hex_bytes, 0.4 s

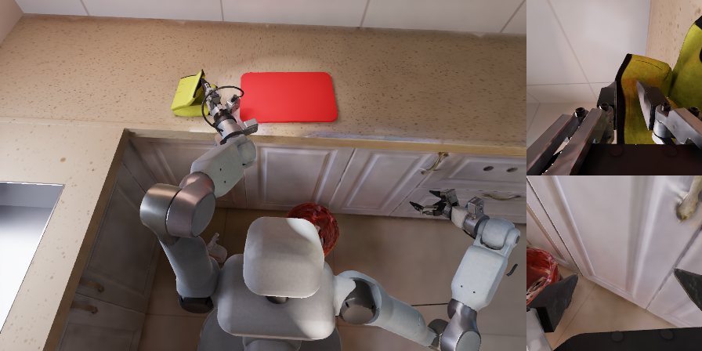R 622 1068 522, -38 59 71, 88 0 47, 101. L -197 717 770, -45 -9 89, -9 99 5, 22. Camera 1602, 0 87 50, 100 0 0

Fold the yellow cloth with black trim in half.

8008008008008008000008E083E67C6387E04F58CF
